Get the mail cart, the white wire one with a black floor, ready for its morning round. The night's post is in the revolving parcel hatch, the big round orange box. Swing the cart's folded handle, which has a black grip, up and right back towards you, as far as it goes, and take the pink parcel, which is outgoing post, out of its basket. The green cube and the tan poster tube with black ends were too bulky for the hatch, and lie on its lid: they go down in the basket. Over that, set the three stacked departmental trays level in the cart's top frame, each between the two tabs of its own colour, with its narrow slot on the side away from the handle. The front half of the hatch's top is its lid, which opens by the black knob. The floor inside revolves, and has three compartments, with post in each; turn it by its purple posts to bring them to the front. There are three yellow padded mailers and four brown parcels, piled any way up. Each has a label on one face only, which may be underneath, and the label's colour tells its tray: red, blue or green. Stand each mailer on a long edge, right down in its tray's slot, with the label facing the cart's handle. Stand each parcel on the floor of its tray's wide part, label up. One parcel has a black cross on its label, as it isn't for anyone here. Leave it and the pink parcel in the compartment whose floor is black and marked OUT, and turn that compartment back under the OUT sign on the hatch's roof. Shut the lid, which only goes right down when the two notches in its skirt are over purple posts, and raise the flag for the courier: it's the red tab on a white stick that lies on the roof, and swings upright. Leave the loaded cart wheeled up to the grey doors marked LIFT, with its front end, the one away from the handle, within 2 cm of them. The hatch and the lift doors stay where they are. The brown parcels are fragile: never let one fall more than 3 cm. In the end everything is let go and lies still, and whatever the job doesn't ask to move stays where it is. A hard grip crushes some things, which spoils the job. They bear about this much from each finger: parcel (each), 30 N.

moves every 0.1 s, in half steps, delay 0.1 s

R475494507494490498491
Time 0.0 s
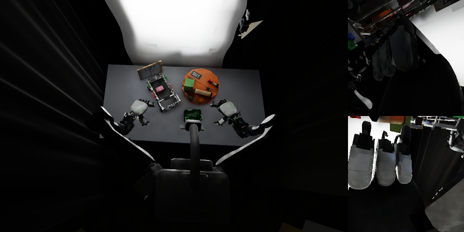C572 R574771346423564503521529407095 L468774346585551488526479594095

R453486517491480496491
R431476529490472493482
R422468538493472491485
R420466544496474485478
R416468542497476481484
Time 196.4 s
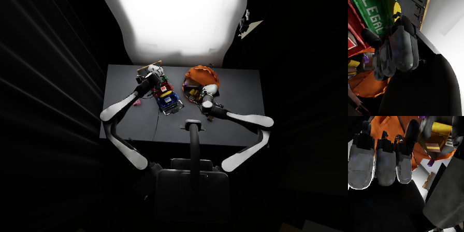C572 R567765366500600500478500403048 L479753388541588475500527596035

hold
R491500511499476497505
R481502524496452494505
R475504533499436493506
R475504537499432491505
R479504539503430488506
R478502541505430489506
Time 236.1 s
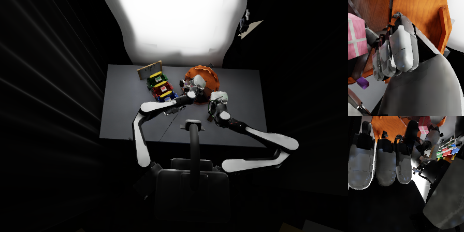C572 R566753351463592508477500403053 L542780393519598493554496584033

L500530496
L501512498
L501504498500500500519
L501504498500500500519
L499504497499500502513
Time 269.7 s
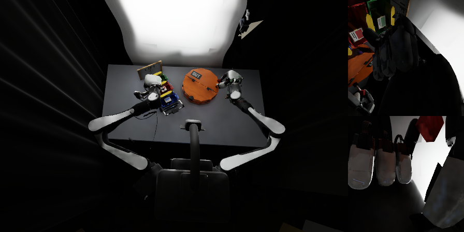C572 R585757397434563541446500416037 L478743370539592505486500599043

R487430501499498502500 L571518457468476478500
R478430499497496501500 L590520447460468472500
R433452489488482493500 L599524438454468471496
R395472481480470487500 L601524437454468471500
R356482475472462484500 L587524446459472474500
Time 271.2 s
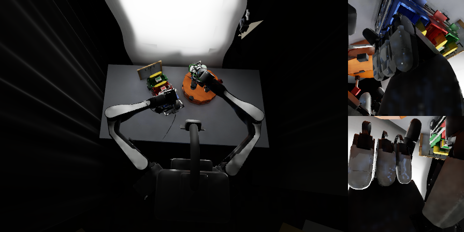C572 R537743385457588478491472404037 L508757350571569485461556573043

hold
hold
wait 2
L496506509
L493510517
L497522507
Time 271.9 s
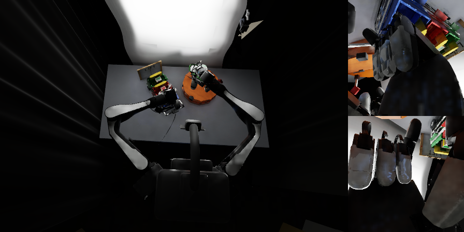C572 R537743385457588479491472404037 L508756351572568486461557573043

L501532492
L506536481
L508534477
L508528482
L505522485
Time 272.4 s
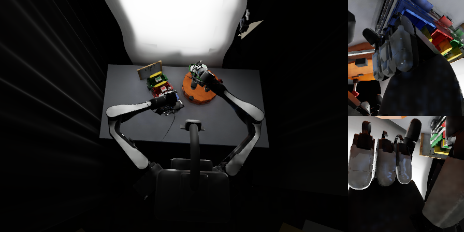C572 R537743385457588479491472404037 L509763350572568487460557572043

L502512490
L501506494
L499504497499502502467
L499504497499502502467
L499502497499500502479
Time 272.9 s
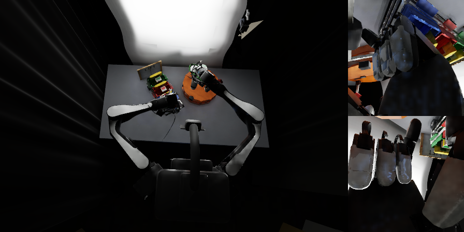C572 R537743385457588479491472404037 L510765349572568486461557573029

L499502497500500500486
L499502497500500500486
L496502498499500502486
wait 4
L491502516
L482502531
L474502545
L470502555
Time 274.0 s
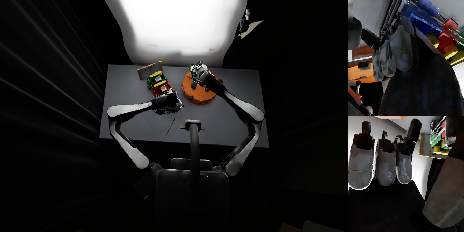C572 R537743385457588479491472404037 L509765350572568484462558572026

L471502553
L477502544
L487502525
L493502510
L497502503
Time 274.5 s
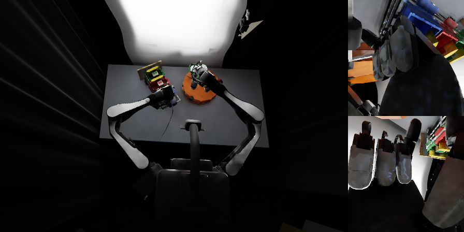C572 R537743385457588479491472404037 L504765360571568485461556573026

hold
hold
hold
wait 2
L497502501500500500521
L497502501500500500521
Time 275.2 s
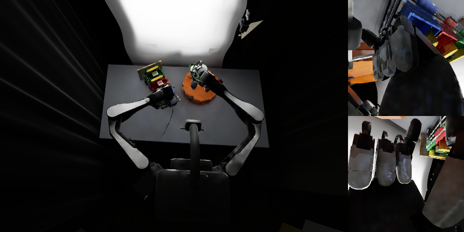C572 R537743385457588479491472404037 L504765360571569485461556573027

L497502501500500500514
L501496503501498498509
L501496503501500498506
L499496502500500500505
hold
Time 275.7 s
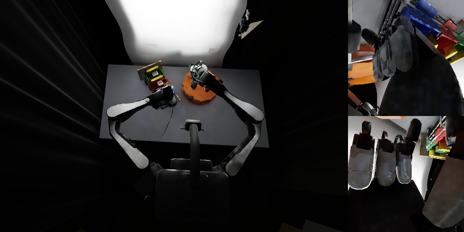C572 R537743385457588479491472404037 L504766360571568485461556573037

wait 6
L495482511
L489464521
L488442528
L487428525
L492432514
L498442506
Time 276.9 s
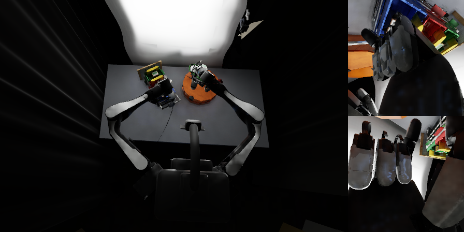C572 R537743385457588479491472404037 L502754364571569485461556573038

L500470500
L500490500
hold
hold
hold
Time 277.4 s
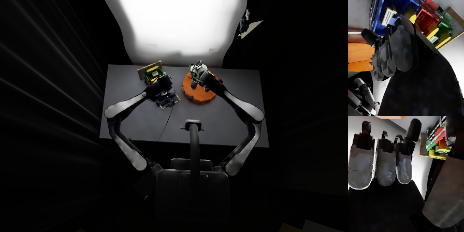C572 R537743385457588479491472404037 L501747365572568486461556573038

hold
hold
hold
hold
hold
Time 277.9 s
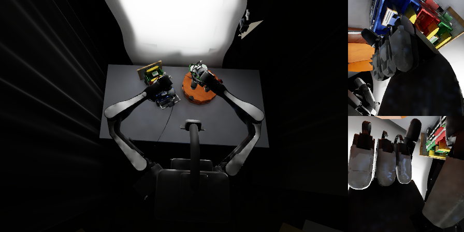C572 R537743385457588479491472404037 L501747365572568486461556573038

hold
hold
hold
hold
hold
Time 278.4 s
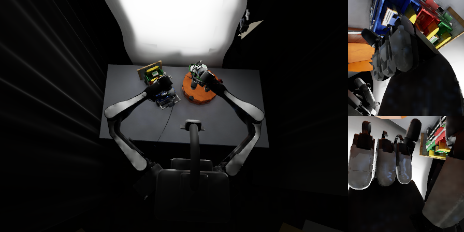C572 R537743385457588479491472404037 L501747365572568486461556573038

done
